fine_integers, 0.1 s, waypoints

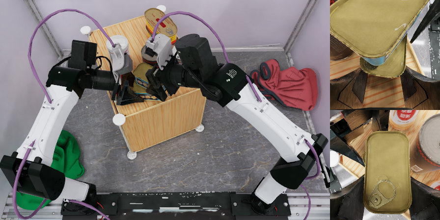R 279 54 372, 43 78 -45, 87 -49 -1, 54. L 284 101 319, 10 -93 -35, -99 -12 1, 50. Camera -156 1 961, 50 3 -86, 1 -100 -3
27922,5423,37216,-19793,-11560,-12131,5372,28384,10074,31920,15716,-13869,10766,4951

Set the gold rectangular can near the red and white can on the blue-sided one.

28112,5716,37302,-19697,-11510,-12271,7380,28369,10069,31942,15727,-13865,10744,3536
